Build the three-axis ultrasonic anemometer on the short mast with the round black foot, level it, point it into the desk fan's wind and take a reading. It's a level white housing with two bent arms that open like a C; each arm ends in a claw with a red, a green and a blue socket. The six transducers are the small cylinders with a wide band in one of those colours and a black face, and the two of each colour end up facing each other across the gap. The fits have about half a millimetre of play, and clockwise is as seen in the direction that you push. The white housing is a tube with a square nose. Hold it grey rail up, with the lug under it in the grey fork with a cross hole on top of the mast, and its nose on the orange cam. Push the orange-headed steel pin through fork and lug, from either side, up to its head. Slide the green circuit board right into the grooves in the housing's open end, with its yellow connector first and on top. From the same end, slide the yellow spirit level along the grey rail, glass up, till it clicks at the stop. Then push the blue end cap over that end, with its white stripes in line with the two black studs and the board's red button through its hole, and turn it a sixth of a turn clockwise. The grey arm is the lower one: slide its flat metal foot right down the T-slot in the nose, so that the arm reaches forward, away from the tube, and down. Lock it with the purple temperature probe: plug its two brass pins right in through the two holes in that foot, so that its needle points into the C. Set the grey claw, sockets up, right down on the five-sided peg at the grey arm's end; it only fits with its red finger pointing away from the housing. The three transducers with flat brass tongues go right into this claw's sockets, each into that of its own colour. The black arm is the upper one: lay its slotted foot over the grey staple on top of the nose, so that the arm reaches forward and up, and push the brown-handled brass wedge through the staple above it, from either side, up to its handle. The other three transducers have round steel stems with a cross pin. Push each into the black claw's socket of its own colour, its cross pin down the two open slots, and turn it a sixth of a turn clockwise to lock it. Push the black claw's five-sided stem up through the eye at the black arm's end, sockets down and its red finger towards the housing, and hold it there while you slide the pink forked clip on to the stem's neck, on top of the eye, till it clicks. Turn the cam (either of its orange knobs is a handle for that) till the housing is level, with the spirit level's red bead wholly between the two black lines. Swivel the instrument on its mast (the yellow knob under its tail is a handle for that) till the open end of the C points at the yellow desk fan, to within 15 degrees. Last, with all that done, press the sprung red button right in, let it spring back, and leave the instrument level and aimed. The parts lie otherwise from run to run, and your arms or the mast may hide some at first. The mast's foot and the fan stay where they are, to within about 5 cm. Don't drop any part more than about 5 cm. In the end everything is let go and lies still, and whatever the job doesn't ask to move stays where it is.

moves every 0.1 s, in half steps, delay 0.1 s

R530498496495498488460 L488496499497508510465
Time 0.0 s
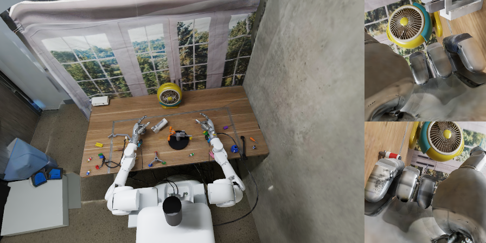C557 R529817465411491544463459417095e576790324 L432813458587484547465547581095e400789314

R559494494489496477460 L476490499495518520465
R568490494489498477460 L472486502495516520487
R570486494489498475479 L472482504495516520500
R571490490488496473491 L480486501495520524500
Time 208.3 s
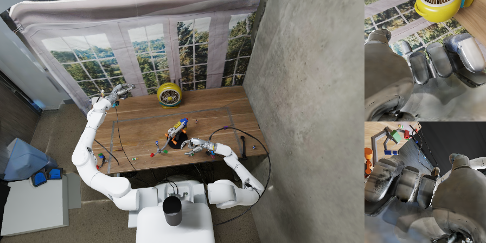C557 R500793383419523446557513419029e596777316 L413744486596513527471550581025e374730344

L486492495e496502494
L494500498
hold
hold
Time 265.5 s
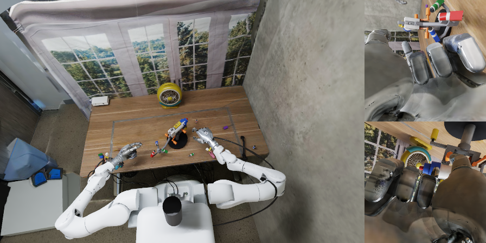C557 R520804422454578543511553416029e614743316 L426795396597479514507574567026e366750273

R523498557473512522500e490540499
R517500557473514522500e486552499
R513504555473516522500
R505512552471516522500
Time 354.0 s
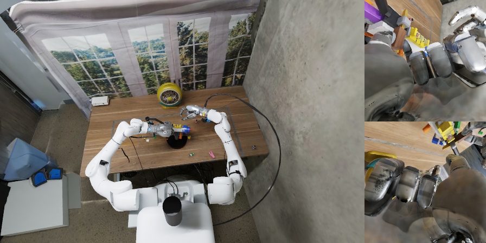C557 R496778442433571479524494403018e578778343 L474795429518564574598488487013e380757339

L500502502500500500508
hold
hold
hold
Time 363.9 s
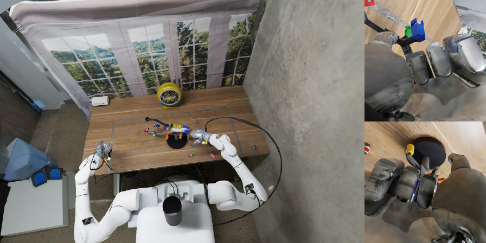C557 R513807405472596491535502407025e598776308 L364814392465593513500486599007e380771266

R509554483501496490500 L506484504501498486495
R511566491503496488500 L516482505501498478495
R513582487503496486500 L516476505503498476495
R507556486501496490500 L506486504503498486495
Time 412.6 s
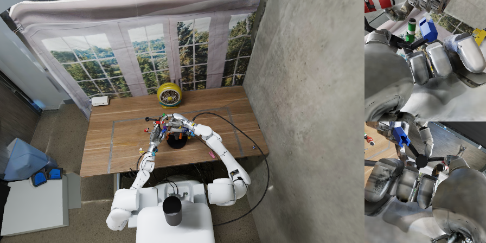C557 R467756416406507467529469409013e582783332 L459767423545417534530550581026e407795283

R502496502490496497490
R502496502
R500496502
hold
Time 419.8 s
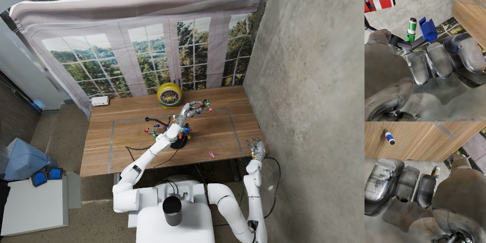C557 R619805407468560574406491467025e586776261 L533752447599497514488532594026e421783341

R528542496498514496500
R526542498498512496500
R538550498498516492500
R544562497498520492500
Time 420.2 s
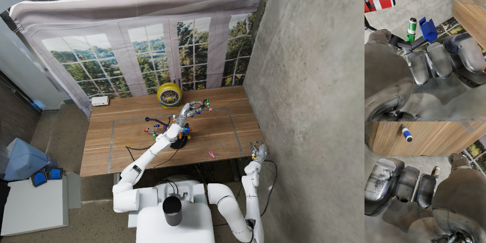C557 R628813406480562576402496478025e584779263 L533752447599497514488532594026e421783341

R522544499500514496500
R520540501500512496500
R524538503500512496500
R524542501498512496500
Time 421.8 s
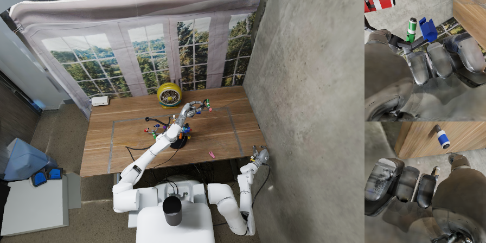C557 R641831407500563578400504497025e579788273 L533752447599497514488532594026e421783341

R494502502
R496502502
R496502502
hold
hold
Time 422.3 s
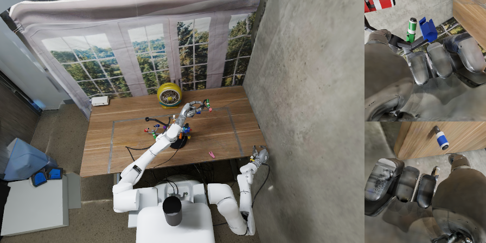C557 R640831408500563578400504497025e579788274 L533752447599497514488532594026e421783341

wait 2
R498518508
R495534514
R491540517500498502500
R491532515
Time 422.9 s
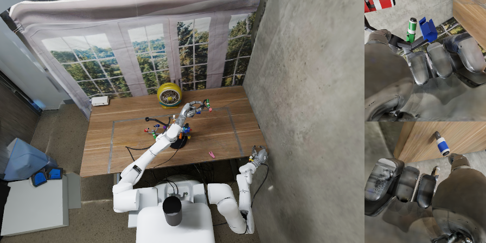C557 R640835409500563578400504497026e578789275 L533752447599497514488532594026e421783341

R495518510500498502500
R498514508
R499512510
R499516510
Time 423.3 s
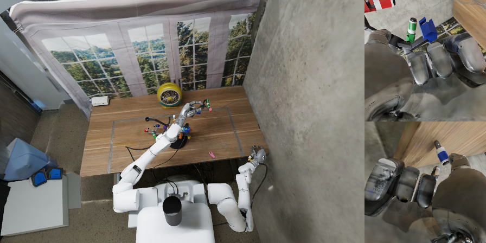C557 R639839411499563578400503496026e578790278 L533752447599497514488532594026e421783341

R499514510
R500510506
R498508508500498500496
R500510508
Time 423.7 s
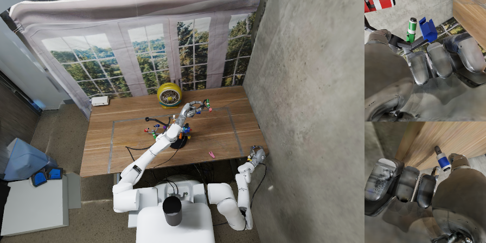C557 R639842413498563578400503495026e578790280 L533752447599497514488532594026e421783341

R500508506
R498504502500500500476
R498500502500500500477
R500500500500500500489
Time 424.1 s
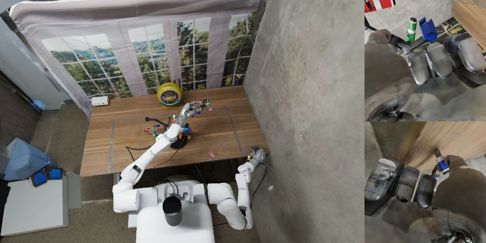C557 R639843413498563578400503495013e578790281 L533752447599497514488532594026e421783341

R500500500500500500489
R500500500500500500489
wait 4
R500470500
R500440500
R504422500
R510424497
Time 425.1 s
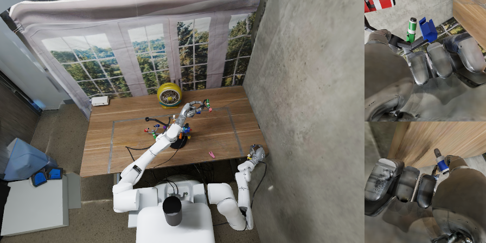C557 R637837414497563577400503494013e579790279 L533752447599497514488532594026e421783341

R508430496
R508432496
R508456498
R508480498
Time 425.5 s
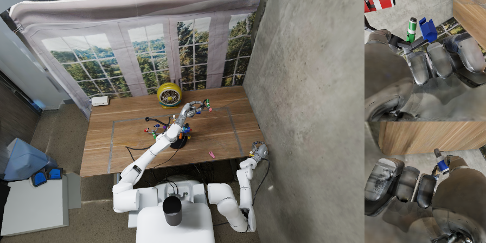C557 R638824414497563578400503494013e581788277 L533752447599497514488532594026e421783341

R506498496
R506498496
R506498496
R504498496
R502498498
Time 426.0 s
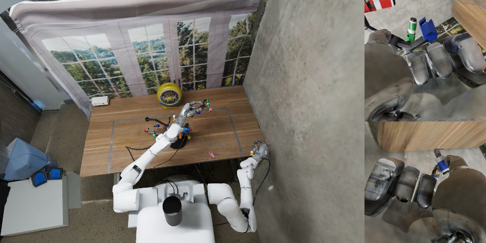C557 R638823414498563578400503495013e581787277 L533752447599497514488532594026e421783341

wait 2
R490504507502498504490e498502502
R460520526503490514490e495506510
R413538551506480528490e493510520
R363552576511472543490e488516529
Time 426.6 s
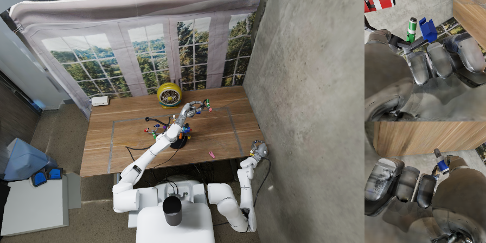C557 R634825417490561578401497490013e581788278 L533752447599497514488532594026e421783341

R316550591515462555490e484520539
R282530599520456563490e481522547
R262494598526452570490e479522553
R254458589532450574490e476522561
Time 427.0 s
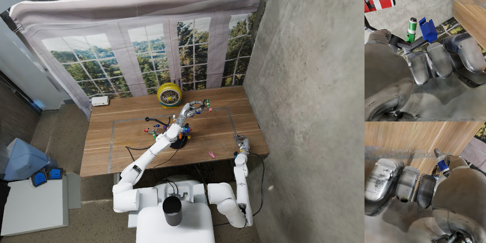C557 R598832434449539576415462463013e578791285 L533752447599497514488532594026e421783341

R265418576538450574490e474520565
R288384557544454573490e474518569
R323360539546460569490e472514570
R362352522548464565490e472512570
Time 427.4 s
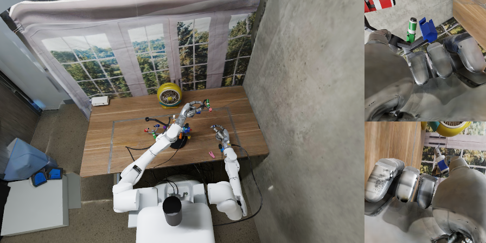C557 R555813446419484556460444427013e574795297 L533752447599497514488532594026e421783341

R403350508548472561490e472508572
R440362500547480553490e472504568
R465380490545486545490e474502567
R485400487542492539490e476498563
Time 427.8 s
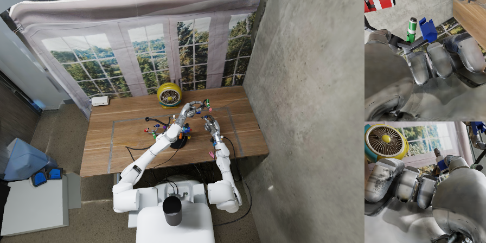C557 R540784447428437528495464407013e569796309 L533752447599497514488532594026e421783341

R495422486536496530490e479496555
R499442486529498522490e479496547
R501460488523500517490e484496537
R503474490517502513490e488496527
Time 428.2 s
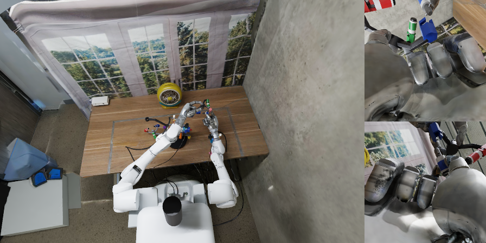C557 R542768443443419509501488401013e566795319 L533752447599497514488532594026e421783341

R494486496510500507490e491498517
R490494499e496500506
R490500499
R492502500
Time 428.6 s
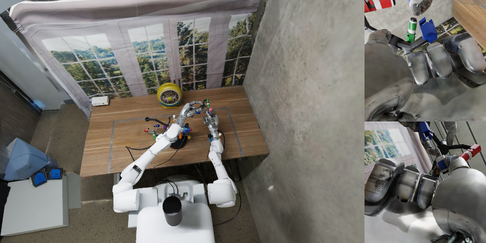C557 R543766442446416505501494400013e564795322 L533752447599497514488532594026e421783341

R492502500
R492502500
R492502500
R494500500
hold
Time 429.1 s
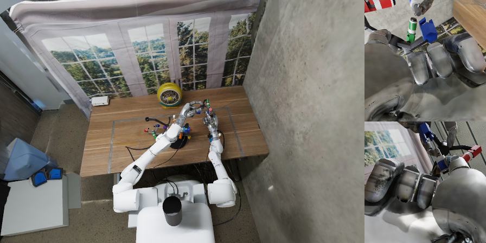C557 R542766442446416505501494400013e564795322 L533752447599497514488532594026e421783341

hold
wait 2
R494498500
R488498499
R484498499
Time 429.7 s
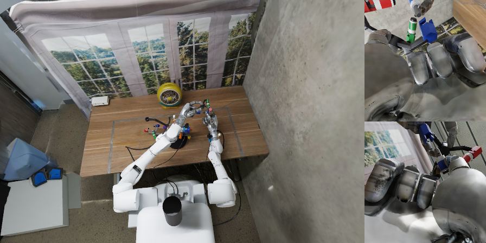C557 R541766442447416504501494400013e564795322 L533752447599497514488532594026e421783341

R486500499
R494500500
hold
hold
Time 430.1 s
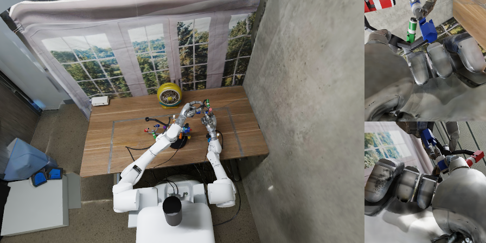C557 R539766442447416504501494400013e563795322 L533752447599497514488532594026e421783341

hold
R498506502498504502490
R494510504496506504490
R490508501
R490506497
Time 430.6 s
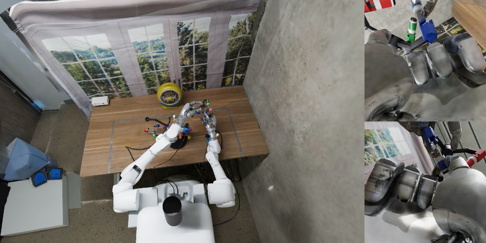C557 R539766443448415507499493400013e562796322 L533752447599497514488532594026e421783341

R496504498
hold
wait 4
R500504500498500500490
R498502500
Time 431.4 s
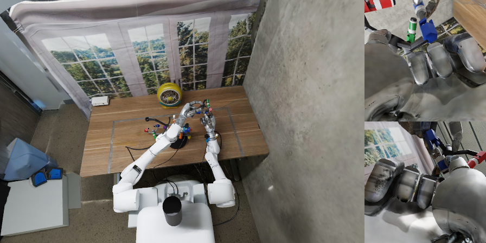C557 R538767442448415507499492400013e561796321 L533752447599497514488532594026e421783341

hold
R496498500
R496498500
R494498500
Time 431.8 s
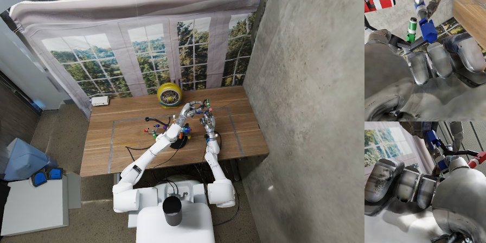C557 R537767442448415508499492400013e561796321 L533752447599497514488532594026e421783341

R496500500
R496500500
hold
R496500500
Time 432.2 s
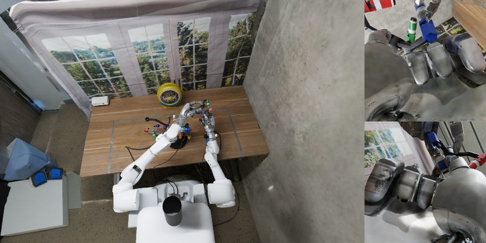C557 R537767442448415508499492400013e561796321 L533752447599497514488532594026e421783341

R496498500
R496498500
R496500500
R492500502
